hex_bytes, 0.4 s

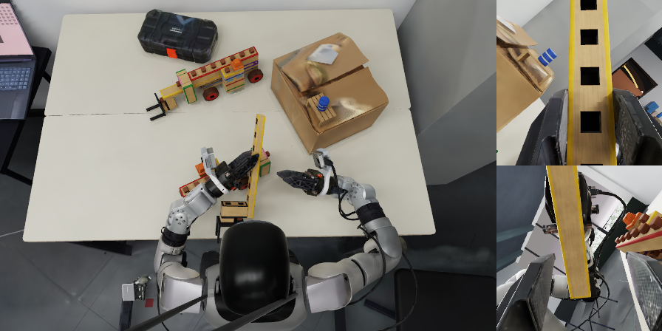R 82 852 256, -95 -29 10, -20 83 51, 55. L 3 783 290, 77 -25 59, 21 -77 -60, 31. Camera 1034, -1 95 32, 100 1 0

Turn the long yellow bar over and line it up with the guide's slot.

8067FF8007FB7F97F951D76D7788BD87489B77BFFF
